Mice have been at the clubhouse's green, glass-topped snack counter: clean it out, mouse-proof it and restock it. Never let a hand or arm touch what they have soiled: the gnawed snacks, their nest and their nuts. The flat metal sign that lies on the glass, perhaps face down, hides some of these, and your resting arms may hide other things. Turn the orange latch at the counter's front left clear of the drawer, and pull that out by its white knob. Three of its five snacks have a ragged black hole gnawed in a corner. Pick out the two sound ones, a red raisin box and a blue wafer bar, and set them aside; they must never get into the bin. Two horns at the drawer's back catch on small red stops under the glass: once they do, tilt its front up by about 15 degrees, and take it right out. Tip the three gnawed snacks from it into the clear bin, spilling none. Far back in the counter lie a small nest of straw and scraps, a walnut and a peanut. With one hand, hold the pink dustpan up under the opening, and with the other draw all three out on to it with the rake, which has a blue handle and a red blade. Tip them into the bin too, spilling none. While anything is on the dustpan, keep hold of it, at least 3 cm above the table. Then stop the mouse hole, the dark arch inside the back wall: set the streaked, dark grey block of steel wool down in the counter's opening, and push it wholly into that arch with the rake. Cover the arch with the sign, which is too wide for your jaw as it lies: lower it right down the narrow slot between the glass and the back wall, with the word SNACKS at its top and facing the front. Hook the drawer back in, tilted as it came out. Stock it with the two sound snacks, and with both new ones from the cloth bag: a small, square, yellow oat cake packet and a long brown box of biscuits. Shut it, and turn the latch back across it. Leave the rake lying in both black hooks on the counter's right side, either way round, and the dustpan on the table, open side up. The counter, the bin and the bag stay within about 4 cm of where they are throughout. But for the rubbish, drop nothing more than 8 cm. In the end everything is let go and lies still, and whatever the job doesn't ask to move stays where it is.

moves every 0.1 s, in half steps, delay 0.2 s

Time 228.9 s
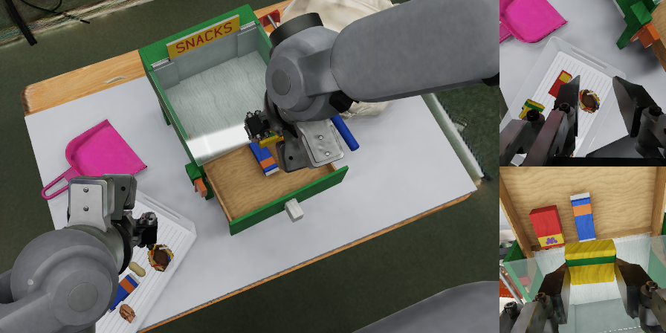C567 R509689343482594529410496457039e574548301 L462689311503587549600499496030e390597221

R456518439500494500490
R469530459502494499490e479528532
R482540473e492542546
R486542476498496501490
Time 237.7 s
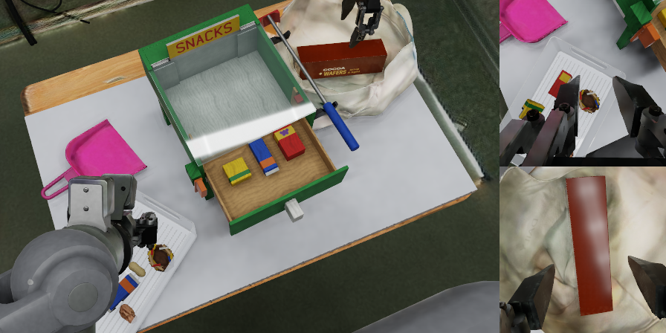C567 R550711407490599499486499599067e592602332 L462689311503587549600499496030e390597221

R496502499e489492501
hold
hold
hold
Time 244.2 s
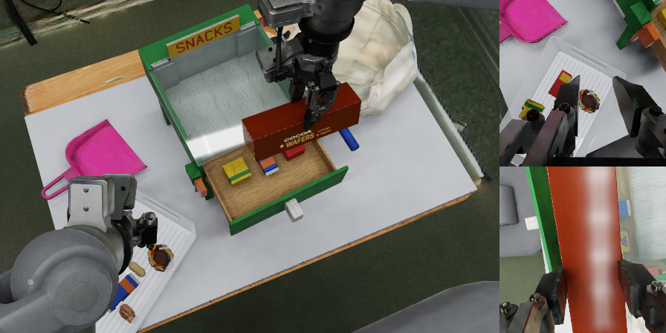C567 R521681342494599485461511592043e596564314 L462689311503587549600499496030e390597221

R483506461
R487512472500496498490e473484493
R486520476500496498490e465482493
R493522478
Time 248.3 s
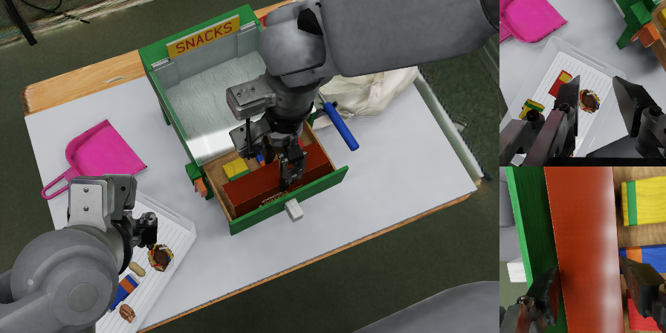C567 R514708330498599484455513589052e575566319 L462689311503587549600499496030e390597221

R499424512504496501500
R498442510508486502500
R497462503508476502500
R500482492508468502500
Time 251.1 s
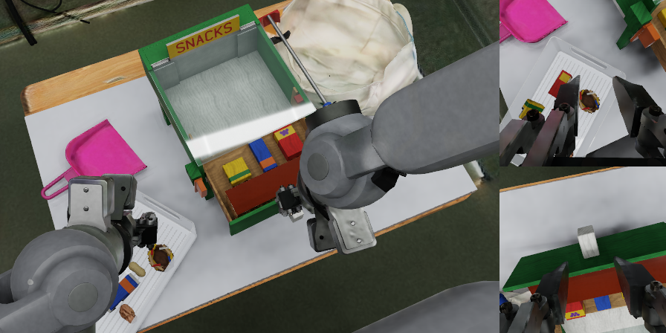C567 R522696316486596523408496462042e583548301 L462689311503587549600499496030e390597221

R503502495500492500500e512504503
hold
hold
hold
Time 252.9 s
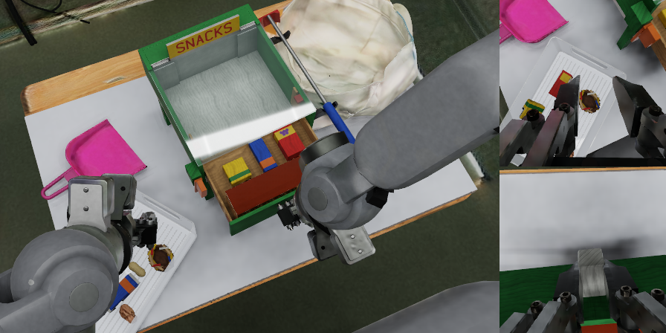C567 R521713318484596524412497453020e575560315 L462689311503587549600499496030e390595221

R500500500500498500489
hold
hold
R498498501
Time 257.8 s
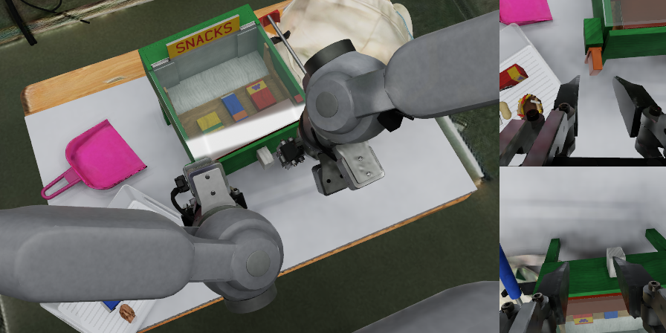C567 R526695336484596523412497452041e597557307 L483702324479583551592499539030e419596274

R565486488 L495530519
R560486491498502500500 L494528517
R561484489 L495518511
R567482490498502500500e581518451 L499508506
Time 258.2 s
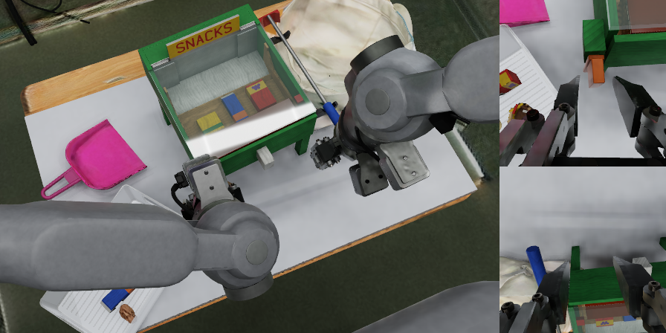C567 R536693334484596522412497452041e609558300 L482707327479583551592499539030e420599276

R561486489e572520454 L501506504
R558486490498502500500 L501504502500502500476
R563484489 L501502502500502500476
R560484493498502500500 L502500500500502500483
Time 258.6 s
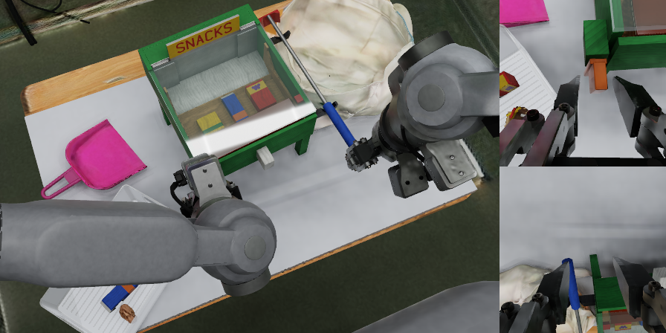C567 R549690332485597520412497452041e623560291 L482709329479583551592499539027e420601276

R532490496
R525492498
R530492495
R531492493
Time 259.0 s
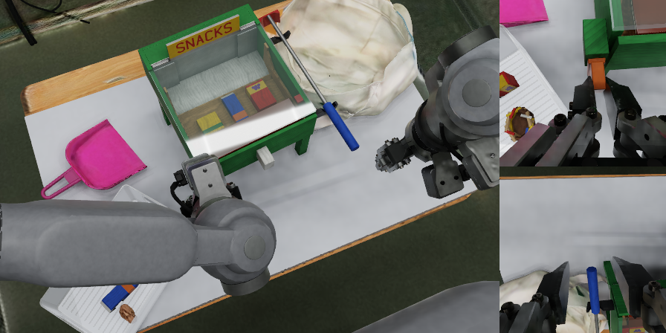C567 R558688330486597519412497453041e632563282 L482709329479584551592499539011e420601276

R524494496e504486470
R519496497498502500500e494480476
R523496500
R515496500
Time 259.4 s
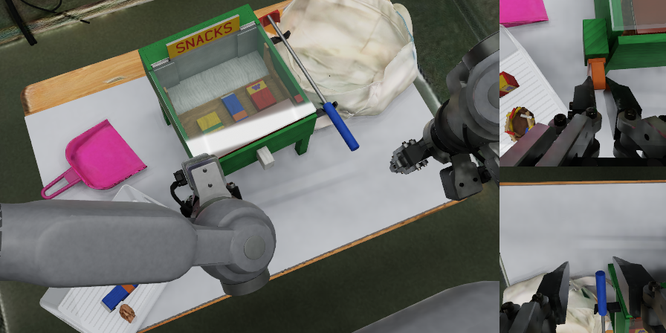C567 R564686329486597518412496453041e636563276 L482709329479584551592499539011e420601276

R515496500e490480481 L501500502503500497490
R515496500e485474480 L501500502504500493490
R519496499 L502500500504498493490
R513498499
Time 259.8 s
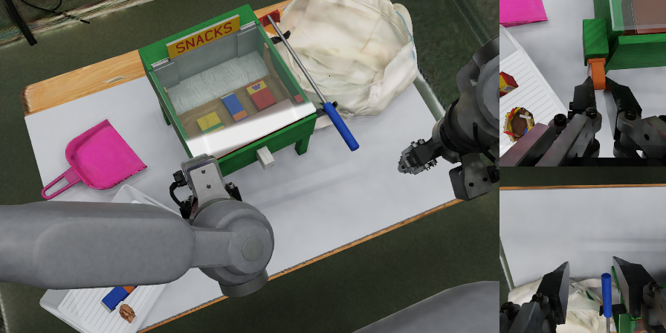C567 R566686328486597518412496453041e635561273 L482709329481583552592498539011e419601275

R506500500 L501500502509498488490
Re472470495 L501500502516498477490
Re466464495 L502500500520498472490e432548441
R508500500 L502500500520498472490e431560433
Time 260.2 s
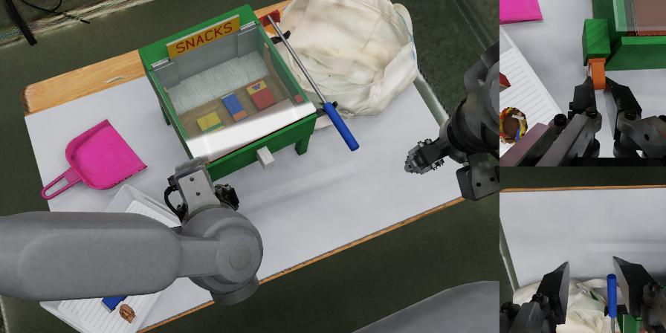C567 R567685328486597518412496453041e634559271 L482709329486582556591489539011e414603271

R504500499 L502500500518496470490
L502500500518496470490
Re474476497 L501500502518496471490
Re469472498 L501500502518496471490e454576414
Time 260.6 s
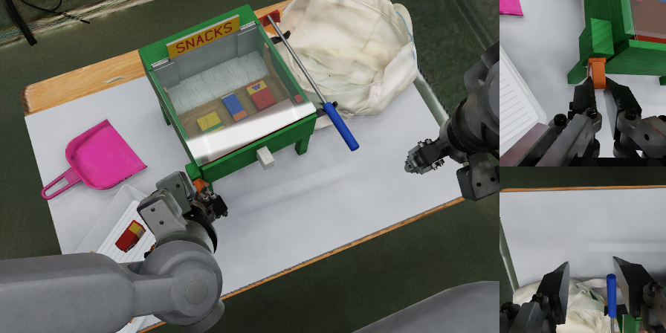C567 R568685328487597518412497453041e630555270 L482708329502574567586464537011e402614258

R508502502 L501500502518496471490e458586405
R504502501 L502500500516494469490
L502498500516494469504
Re478482498 L501498502516494471500e485560420
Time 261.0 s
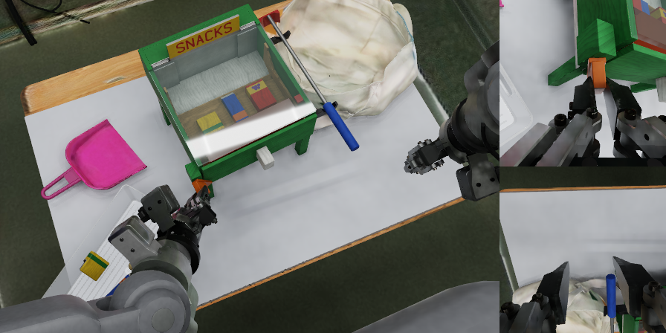C567 R568685328486597518412496453041e626551270 L482708329515563576575443533011e393626241

Re474478497 L500500502516496471490e490564417
R508500502 L500498502516494469490
R504500501 L500500502516494469504
L500500502516494469500
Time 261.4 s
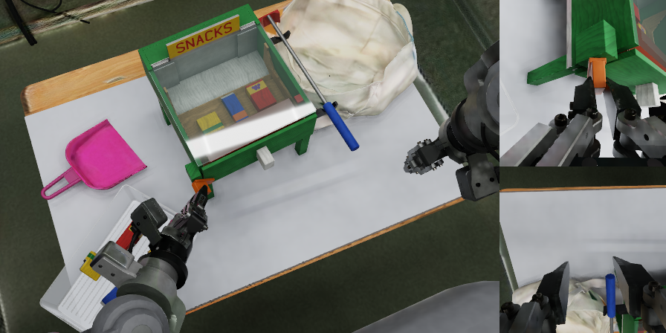C567 R568685328486597518412496453041e624549270 L482707329526547584557422526010e390638224

Re484488500 L500500502516494471500e511554443
Re480486499 L500500502516494471500e514558444
R506502501 L500498502517494467500
L500500502517494467500
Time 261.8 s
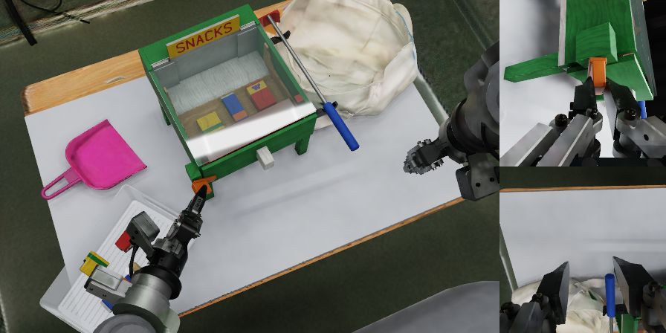C567 R567685328486597518412496453041e622548269 L482707329531530590537409518010e392647214

L500500502516496469500
L500500502514496471500e524550469
Re484488500 L498500501514496469500e526554470
Re482486499 L498500501515494467500
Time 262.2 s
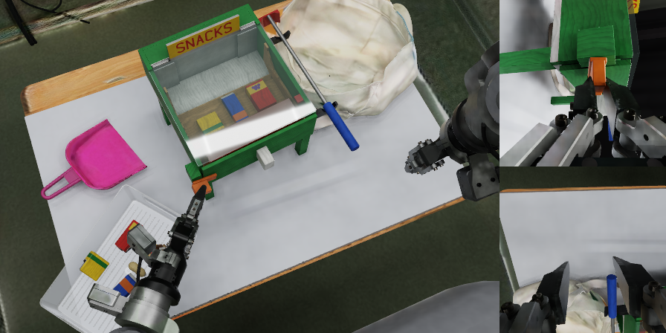C567 R568685328487597518412497453041e621547269 L482706329533513593517402508010e395655209

L498500501513496474500
L500500502509498480500
L500500502505498487500
L500502502503498495490e511516490
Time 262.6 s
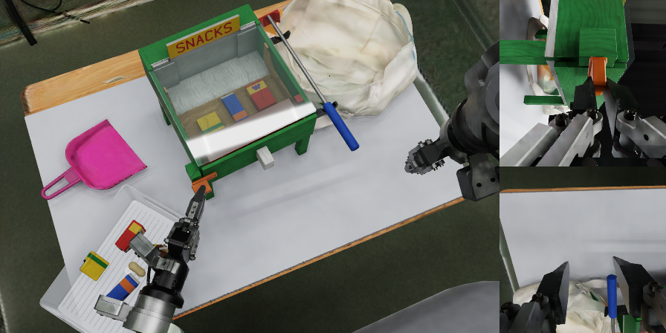C567 R568686328487597518412497453041e619546269 L482706329532496595494400498011e400664205

Le506510491
Re492494500
Re492494500
hold
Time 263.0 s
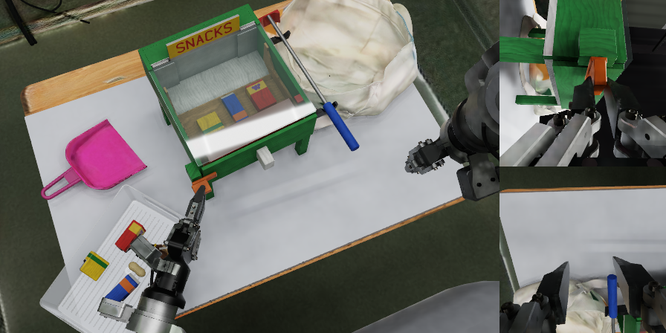C567 R568685328486597518412496453041e619546269 L482706329531494595492400496012e401666204

hold
hold
L500500502498500500518
L500500502498500500518
L500500502500500500515
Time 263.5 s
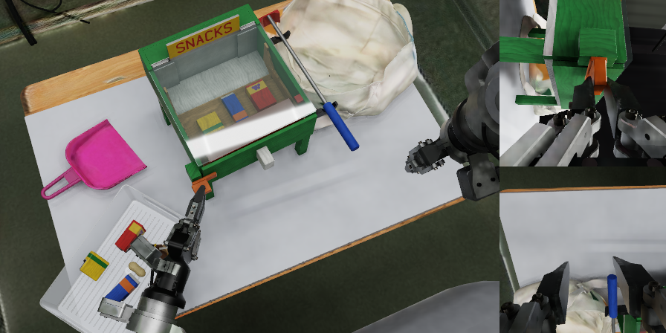C567 R568686328487597518412497453041e618545269 L482706329531494595492400496012e401666204

L497500503500500500506
L497502503
L495502503
L496502501
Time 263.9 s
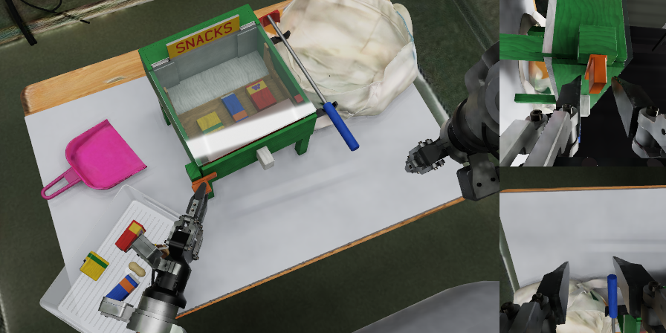C567 R568686328487597518412497453041e618545269 L483706329532493595491400496028e401666204

L496502501
L496502501
L493500488
L488498476
L486484457
L485468447
L488440451498500500509
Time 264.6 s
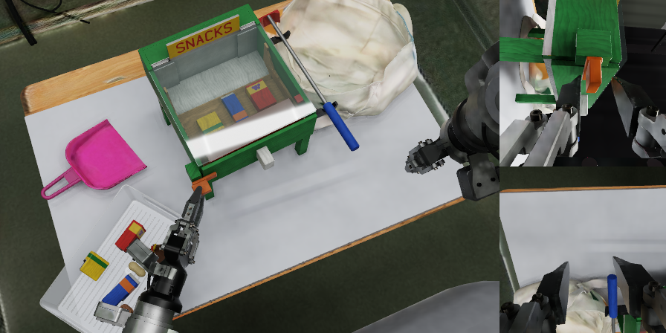C567 R568686328487597518412497453041e618545269 L481705326532493595492400496028e400664202

L493418461500500500509e482446450
L500422475500500498513e488458458
L500438485500500498509
L500466494500500500506
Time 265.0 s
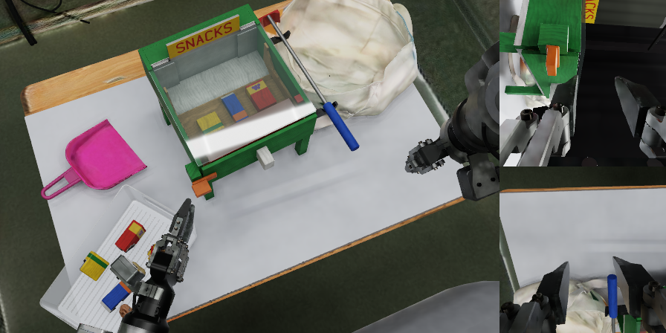C567 R568686328487597518412497453041e618545269 L478691317531494595492400496037e396654193

L499486498
hold
hold
hold
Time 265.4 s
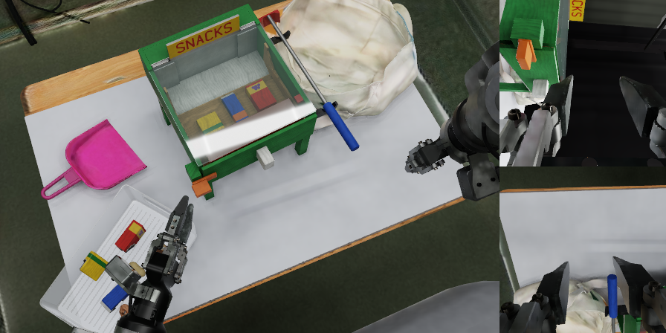C567 R568686328487597518412497453041e618545269 L478687316532494595491400496043e395651191

hold
hold
hold
hold
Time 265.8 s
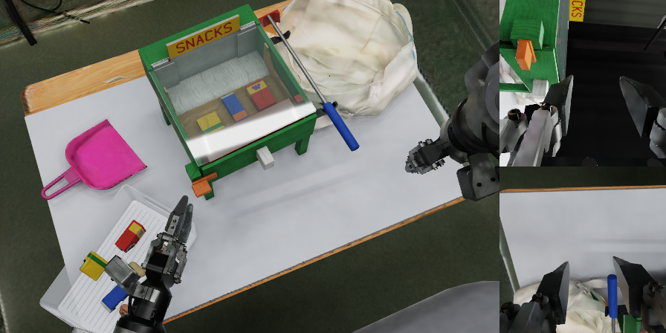C567 R568686328487597518412497453041e618545269 L478687316532494595492400496043e395650190

hold
hold
hold
hold
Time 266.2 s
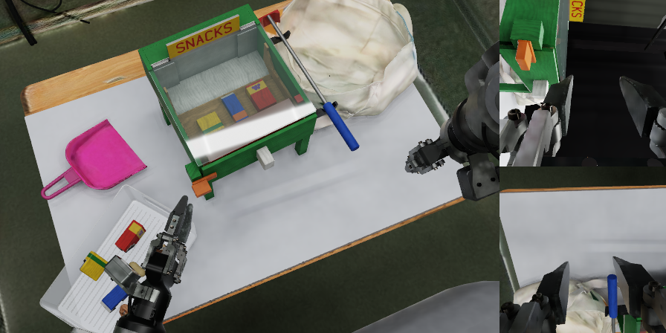C567 R568686328487597518412497453041e618545269 L478687316531494595492400497043e395650190

hold
hold
hold
hold
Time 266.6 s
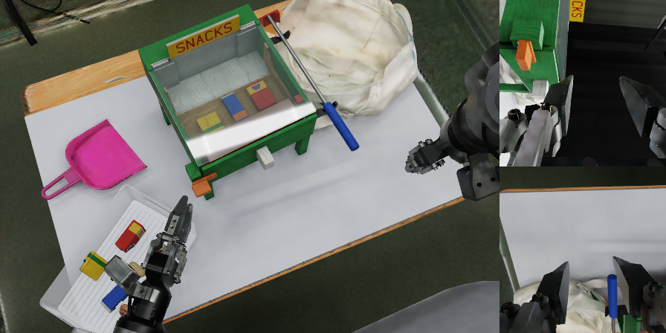C567 R568686328487597518412497453041e618545269 L478687316531494595492400497043e395650190

done
